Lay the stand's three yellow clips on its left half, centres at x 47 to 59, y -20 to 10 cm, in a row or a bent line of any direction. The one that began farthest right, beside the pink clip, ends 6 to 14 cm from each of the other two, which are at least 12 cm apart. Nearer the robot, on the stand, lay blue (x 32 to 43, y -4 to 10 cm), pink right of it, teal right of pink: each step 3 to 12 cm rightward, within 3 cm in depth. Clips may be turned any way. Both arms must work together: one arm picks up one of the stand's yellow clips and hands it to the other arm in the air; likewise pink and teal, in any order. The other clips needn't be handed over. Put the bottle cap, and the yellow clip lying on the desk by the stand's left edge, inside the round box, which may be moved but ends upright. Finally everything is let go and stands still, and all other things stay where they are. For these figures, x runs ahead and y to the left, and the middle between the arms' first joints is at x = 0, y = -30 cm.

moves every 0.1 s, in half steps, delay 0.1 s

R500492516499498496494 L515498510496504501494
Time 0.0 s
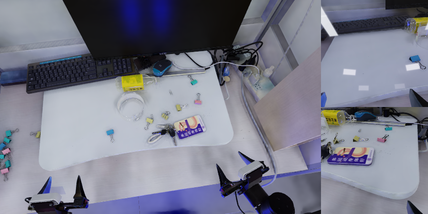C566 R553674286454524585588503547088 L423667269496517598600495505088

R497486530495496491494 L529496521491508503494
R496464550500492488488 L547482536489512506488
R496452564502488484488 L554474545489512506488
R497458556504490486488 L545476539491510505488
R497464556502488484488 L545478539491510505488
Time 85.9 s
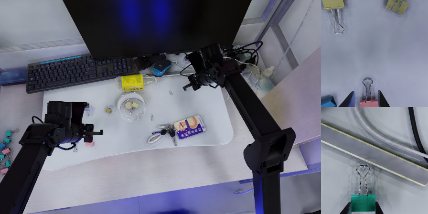C566 R531680365477590538585499552024 L432678308511594532599489496025

R505486493
R505482495
R505482497
R505482497
R505480497
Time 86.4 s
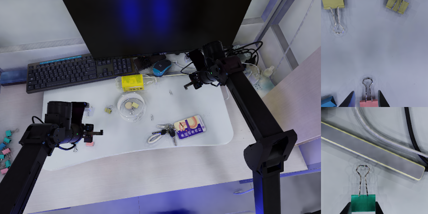C566 R531677364478590537585500552024 L432678308511594532599489496025

R505480497
R505482497
R502488498
R502494500
R502494500
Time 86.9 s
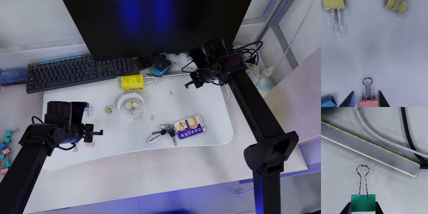C566 R532674364478590537585500552024 L432677308511594532599489496025

hold
hold
hold
R495494491498500510500 L508494499501500492521
R487488482495502517500 L516488500502500484521
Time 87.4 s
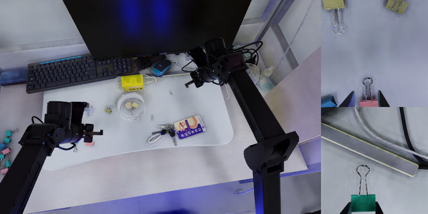C566 R532674363477590536585501552024 L433677308512594532599489495033

R470474469493502531500 L530478503507498471512
R460466459492504539500 L540472502508498463500
R456464455489504545500 L548468505509498457500
R454464456489504547500 L550470506507498457500
R454468454487504547500 L552470506507496457500
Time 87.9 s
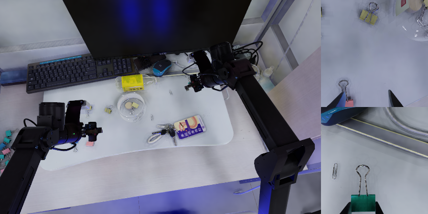C566 R525669353454584530583528549024 L441671309536586537593463496045

R453466452487504547500 L552468506509496455500
R453466452488504549500 L552468506509496455500
R451466452488504549500 L551468508509498455500
R449466452488504549500 L553468508509498455500
R449466452488504549500 L553468508509498455500
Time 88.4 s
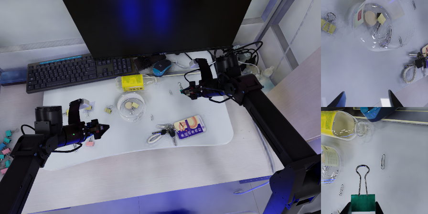C566 R516663341429566525570559540024 L452664309560567543575434496045

R449466452488504549500 L553468508511498455500
R451466452488502549500 L555468509511498455500
R451466452489502547500 L555466509511498455500
R451468450489502547500 L553464508511498453500
R453470450488502549500 L553466508511498453500
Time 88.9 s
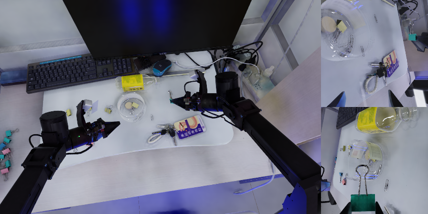C566 R506658329412541523546584529024 L463659310577541549550413494045

R453470450488502549500 L553466508511498455500
R457468453491504547500 L551466508511498457500
R460468455492502541500 L545472507510500461500
R472472469495502534500 L534480505509500469500
R477478478496504528500 L528482502508500475500
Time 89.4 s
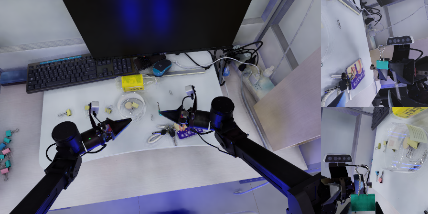C566 R496655317403514522518596521024 L474654312584513552522403489045

R480486483497504522500 L524486504505498479500
R482492483495502519500 L519490505505498483500
R488494486496502516500 L516492504504496484500
R489494490496504514500 L512494502504498488500
R491496493498504510500 L510494502504498490500
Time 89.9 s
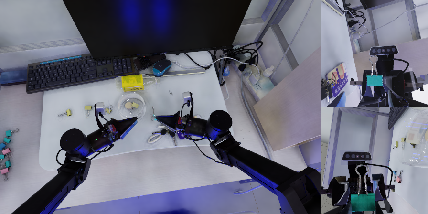C566 R493653313403501524506598517024 L479652312585501553509401487045

R491498493498502510500 L510496504504498490500
R491500493498502512500 L512498502504498490500
R491500491498502512500 L510498502504498490500
R495498495499502508500 L506498501503498494500
hold
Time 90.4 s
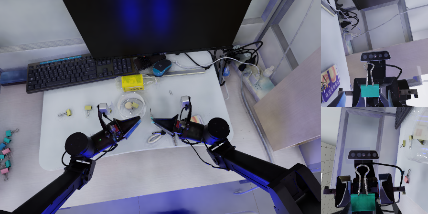C566 R491652310403495524499599515024 L481651312584495553503401486045

hold
hold
hold
hold
hold
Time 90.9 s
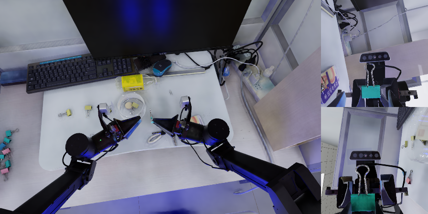C566 R491652311403495525498599515024 L481651312584494554503401485045

hold
hold
L510496514500500500494
L518494525500500500494
L515494523500500500489
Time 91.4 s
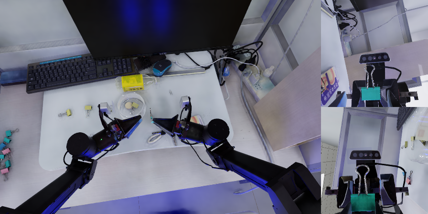C566 R491652311403494525498599515024 L483650314584493554502401484040

L513498518500500500492
L515498519500500500495
L518498517
L512496516
L506498511
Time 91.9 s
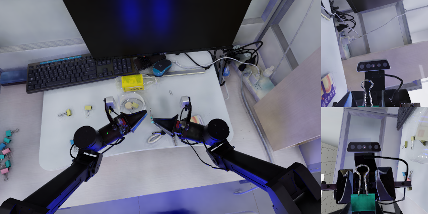C566 R491652311403494525498599515024 L486650318584493554502401484032

L507498509
L511498508
L513498510
L513500510
L507500507500498502494
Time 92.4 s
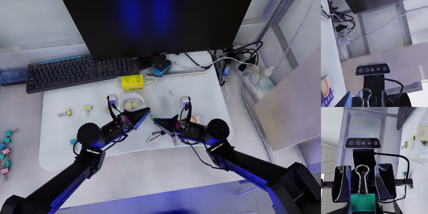C566 R491652311403494525498599515024 L488649320584493554502401484032

L503500505500500502494
L500498502500500500488
L500498502500500500488
L500498502500500500488
L500498502500500500490
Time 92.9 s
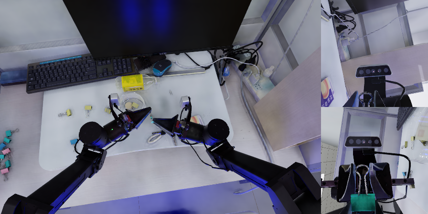C566 R491652311403494525498599516024 L489650320584494554502401485014

L500498502502500500492
L500496500502500500493
L500496500502500500495
L500496500502500500495
L500496500502500500504
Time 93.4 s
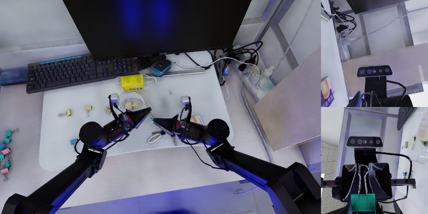C566 R491652311403494525498599516024 L489650320584494554502401485011

L500496500
hold
hold
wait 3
R500502500500500498514
R500502500500500498513
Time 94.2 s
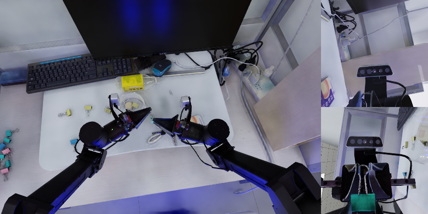C566 R491652311403495525499599515027 L489650320584494554503401485011

R500498500500500500508
R500492498
R500492498
R500492500
R517494495
R534494489
R558490489504498503524 L492500497497500506500
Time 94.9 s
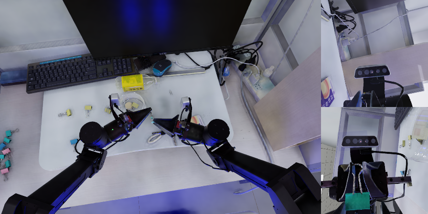C566 R494654310403496525499599514036 L490650320584494553503401484011

R572484491504498503524 L485502494496500512500
R556478490506498503513 L487508494496500514500
R554478490506496503500 L485516490493502519500
R564482492506496503500 L478520484492502527500
R574482495506498503500 L474518482493502529500
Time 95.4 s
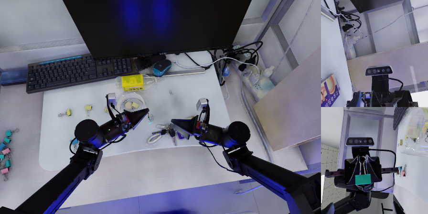C566 R509652310404496526499599512059 L486648318584504554514402486011

R572486493506498501500 L470524483491504535500
R574492491506496501500 L464530482490504541500
R548494493506496501500 L474526486491504531500
R531494493506496501500 L474532486489504531500
R528498492 L465534489488504537500
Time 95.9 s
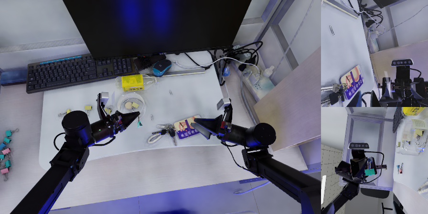C566 R523651309403495525498599513059 L479651316581527552537408490011

R521498495 L455536487489502545500
R507496495 L453542487489502547500
R501496494 L458548485487504547500
R501496496 L458548485487504547500
R501496496 L458550485485504546500
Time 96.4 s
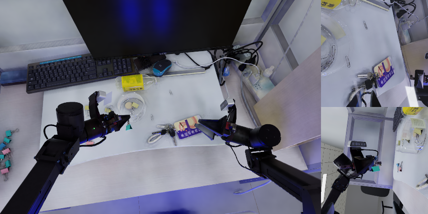C566 R525651309403495525498599514059 L470656315568555549565425494011

R501494496 L456552483485502546500
R501494496 L456550483485502544500
R500494498 L456548483485504544500
R501496496 L456548485485504546500
R501496496 L456548483485504546500
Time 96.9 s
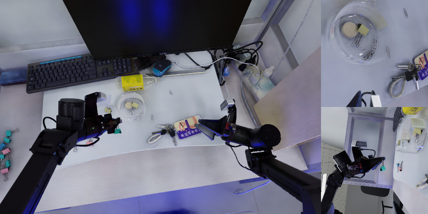C566 R525651309403495525498599514059 L460663314545578544587451498011

R500494498 L458550481485504546500
R500494498 L460548484485504546500
R500494498 L460548484485502546500
R500494498 L460548484487502545500
R500494498 L464552486488502541500
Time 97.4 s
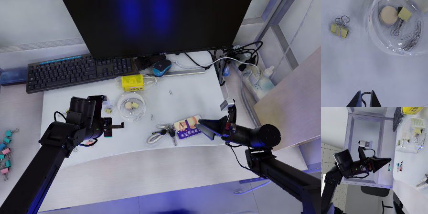C566 R525652309403495525498599513059 L451672312516591538599484499011

R501494496 L467556489486502538500
R500494498 L479564491488502524500
R500496498 L487566492490502511500
R500496498 L494554497495500503500
R500496498 L498544500
